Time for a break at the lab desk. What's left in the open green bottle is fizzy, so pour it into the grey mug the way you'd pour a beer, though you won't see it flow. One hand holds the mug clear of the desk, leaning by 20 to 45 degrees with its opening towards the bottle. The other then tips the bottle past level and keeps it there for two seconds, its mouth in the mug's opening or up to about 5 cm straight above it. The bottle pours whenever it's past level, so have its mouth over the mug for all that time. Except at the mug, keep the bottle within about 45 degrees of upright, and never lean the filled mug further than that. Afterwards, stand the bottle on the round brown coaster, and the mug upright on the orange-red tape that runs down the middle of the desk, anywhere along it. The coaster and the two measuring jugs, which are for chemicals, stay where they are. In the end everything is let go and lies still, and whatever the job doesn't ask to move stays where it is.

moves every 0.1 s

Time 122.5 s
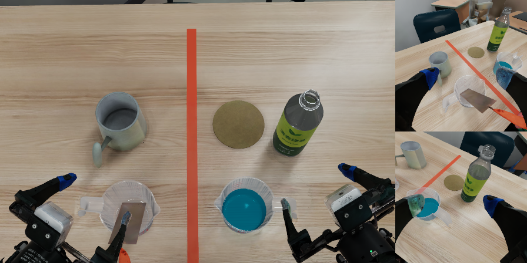C570 R544681297459540582586486549092e566644202 L468675293551528581584501446092e432643199

R505504505501500502500 L490505508496502503460
R511509510502499504500 L481510517491504505460
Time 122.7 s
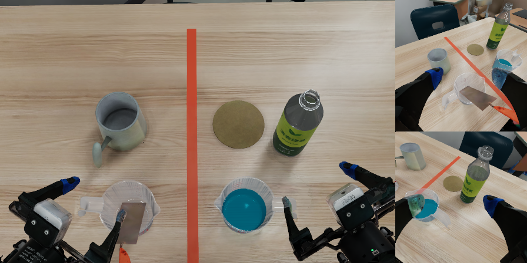C570 R545681298458537583586486549092e566645204 L466677294552533579584499445069e431644201

R516514516503499506500 L470515529488506509464
R519517519503499508500 L466519534486507510483
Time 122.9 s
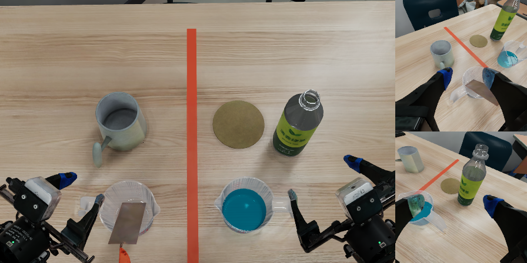C570 R548683302456532584586489550092e567647208 L460681299553544572581497442046e425645208

R519519521503499508500e515507531 L467524536486507512494e465494557
R519520521504499508500e516506534 L472529534485508512500e472492560
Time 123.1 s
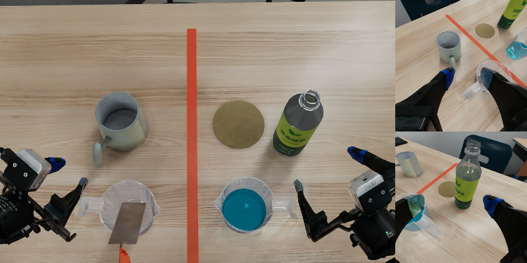C570 R551686307452526584586493551092e569649214 L454687305553556563578496438043e419644219

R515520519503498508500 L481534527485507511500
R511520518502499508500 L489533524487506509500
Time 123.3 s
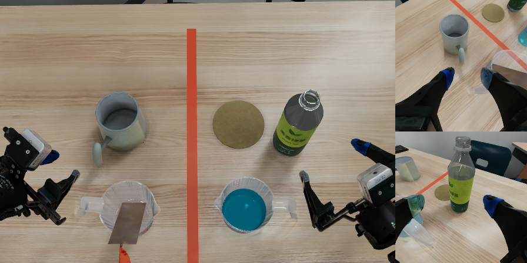C570 R553689311450520584586497552092e571651220 L450695310551567554576495435043e417645228

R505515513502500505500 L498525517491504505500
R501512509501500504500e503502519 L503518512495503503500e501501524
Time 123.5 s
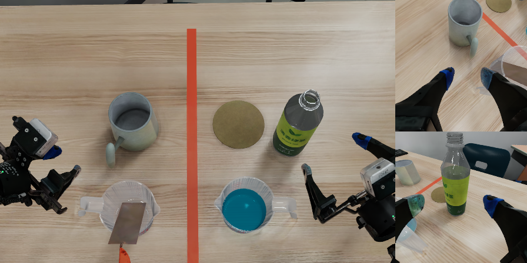C570 R553692314449516585586499552092e570653225 L450700312550571549574493433043e418647234

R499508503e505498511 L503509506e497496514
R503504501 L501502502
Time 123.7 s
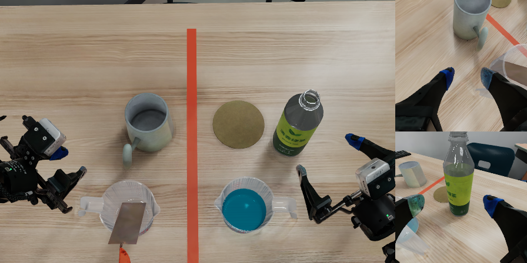C570 R552693314448516584585500553092e571653227 L451703313551573546573493432043e418647236

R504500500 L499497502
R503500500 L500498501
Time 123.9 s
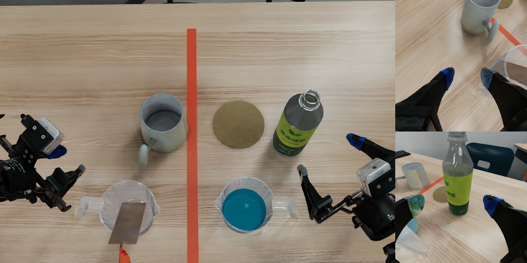C570 R553693314448516584585500553092e571653227 L451702313550573547573493432043e418646237

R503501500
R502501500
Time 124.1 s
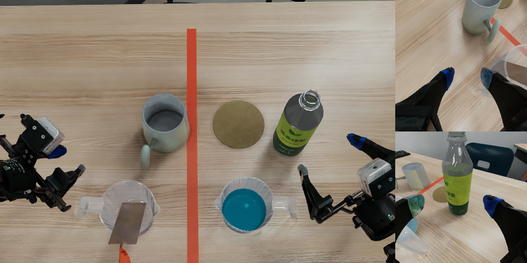C570 R553693314448516584585500553092e571653227 L451702313550573547573493432043e418646237

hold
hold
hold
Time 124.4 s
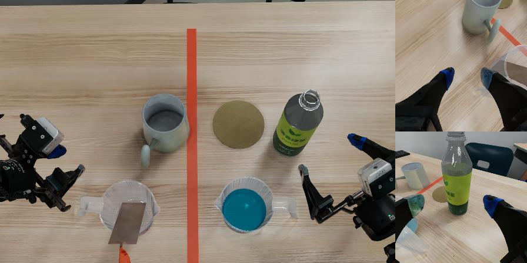C570 R553693314448516584585500552092e571652227 L451702313550573547573493432043e418646236

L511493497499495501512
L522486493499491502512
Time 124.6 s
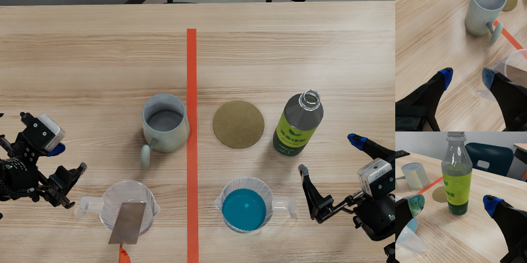C570 R553693314448516584585500552092e571652227 L452700314546574550578494437050e417646235

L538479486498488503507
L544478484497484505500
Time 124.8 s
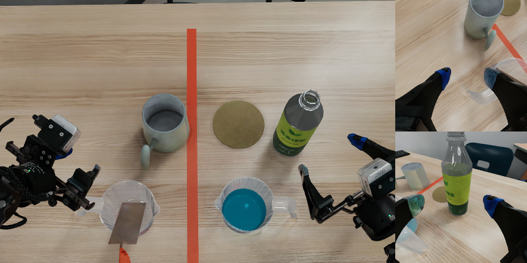C570 R553693314448516584585500552092e571652227 L458697312536577553585497447054e418647233

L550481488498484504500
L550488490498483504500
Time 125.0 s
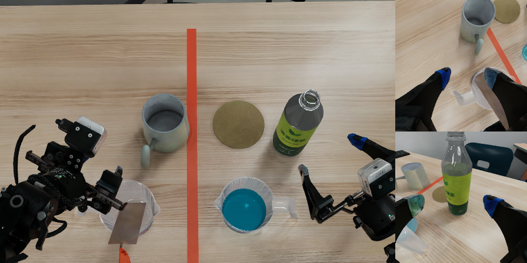C570 R553693314448516584585500552092e571652227 L466695309525580555591500459054e423651233

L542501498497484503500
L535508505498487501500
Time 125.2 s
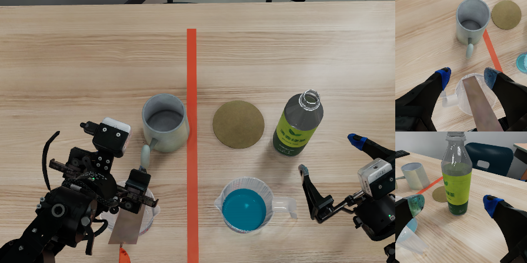C570 R553693314448516584585500552092e571652227 L473695309517581556595502469054e429657236

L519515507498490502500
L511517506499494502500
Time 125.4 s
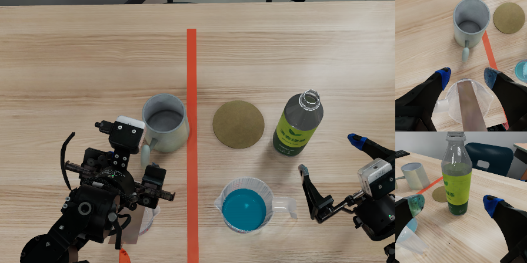C570 R553693314448516584585500552092e571652227 L476698311512582556597503475054e434659238

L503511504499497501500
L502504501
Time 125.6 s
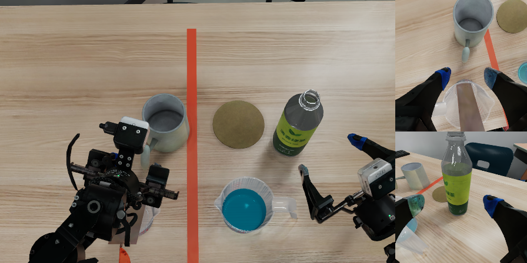C570 R553693314448516584585500552092e571652227 L476700311511582556597503477054e435660239

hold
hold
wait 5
